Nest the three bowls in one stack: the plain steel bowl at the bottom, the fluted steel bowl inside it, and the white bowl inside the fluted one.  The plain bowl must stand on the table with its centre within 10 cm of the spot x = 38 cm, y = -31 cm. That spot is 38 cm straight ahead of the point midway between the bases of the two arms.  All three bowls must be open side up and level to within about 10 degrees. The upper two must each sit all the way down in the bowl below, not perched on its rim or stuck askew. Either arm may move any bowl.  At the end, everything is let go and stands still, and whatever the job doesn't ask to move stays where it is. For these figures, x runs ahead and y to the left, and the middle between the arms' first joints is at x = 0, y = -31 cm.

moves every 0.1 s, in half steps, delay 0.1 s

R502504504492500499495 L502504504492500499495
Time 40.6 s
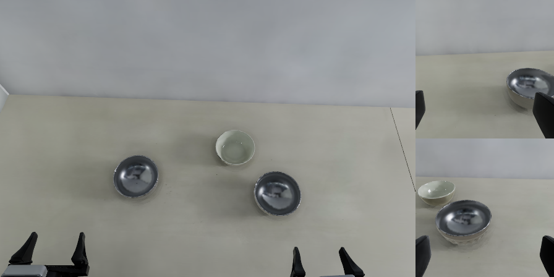C560 R563688285498529596600501502100 L413681291496519598600509502100

R504506506484502499495 L503506510484502499495
R505508518468502498485 L506510523468504500487
R506504526458502495487 L510506531458506499489
R507506543448500494479 L515506547452508499483
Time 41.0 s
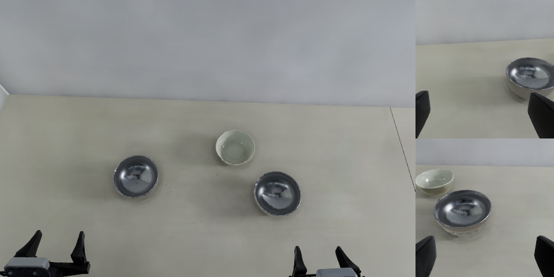C560 R563690287499547588600501501080 L414684294498538593600510498082

R508506555444498496485 L520508560446510498488
R509512575442494498478 L525514578444512496481
R506514591442492502484 L528518590442514496486
R502524610445486506481 L537528607444516494480
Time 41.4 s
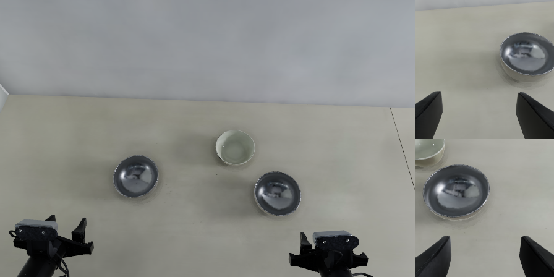C560 R564692297498571571600500503055 L417686305503562578599508490061

R502532620447484510488 L540538619444516492486
R502538614457484513494 L545552625449518490488
R499540604463484513500 L551560628451520491494
R498532580475486512500 L550564610459520489500
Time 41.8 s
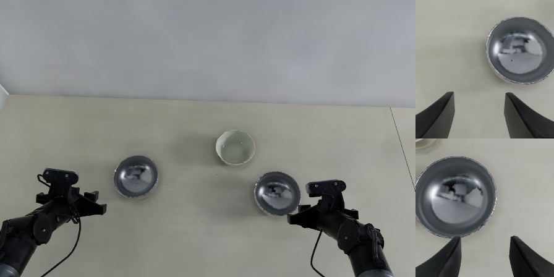C560 R564699318487588546599508512043 L424695327513585551598498478043

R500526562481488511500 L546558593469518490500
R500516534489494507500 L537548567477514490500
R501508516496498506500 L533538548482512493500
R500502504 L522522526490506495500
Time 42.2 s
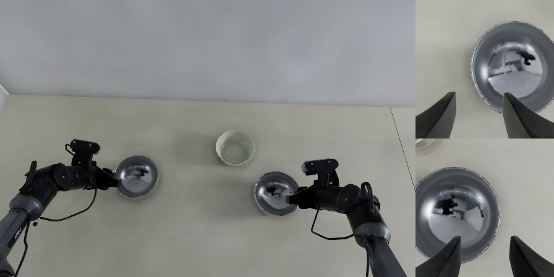C560 R564702323483590540598512515043 L428702338520590540596491473042

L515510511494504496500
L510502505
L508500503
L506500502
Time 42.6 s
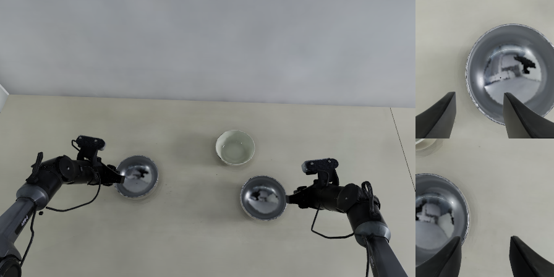C560 R564702323482590540598513515043 L430703339521590538595490471042

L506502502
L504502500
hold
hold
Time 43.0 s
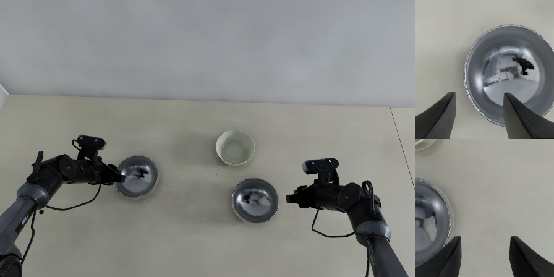C560 R564702323482590540598513515043 L430704339522590537595489472042

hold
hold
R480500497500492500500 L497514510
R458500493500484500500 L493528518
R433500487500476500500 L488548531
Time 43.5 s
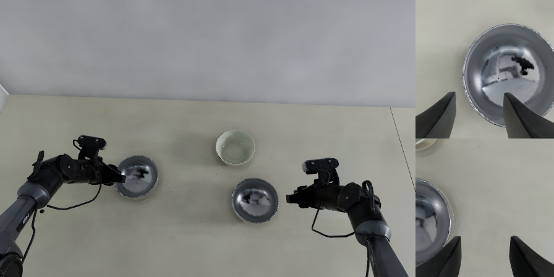C560 R562702323481590540598513517043 L430706340523591535595488471042

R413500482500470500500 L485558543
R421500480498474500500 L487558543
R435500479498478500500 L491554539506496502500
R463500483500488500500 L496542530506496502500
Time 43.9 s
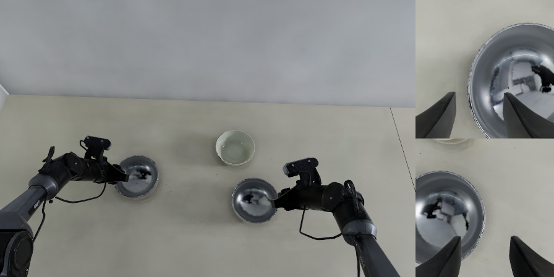C560 R550702322475590536594513531043 L430716345523591535595487470042

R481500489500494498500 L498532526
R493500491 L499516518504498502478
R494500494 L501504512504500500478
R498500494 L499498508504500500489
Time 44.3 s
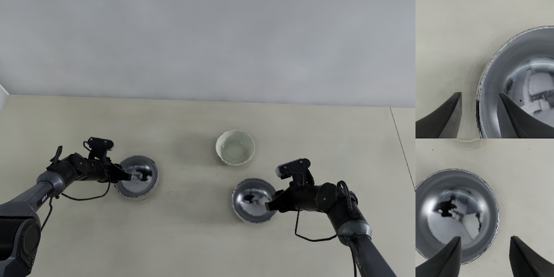C560 R548702321474590536593513533043 L429721347522591536595488472021

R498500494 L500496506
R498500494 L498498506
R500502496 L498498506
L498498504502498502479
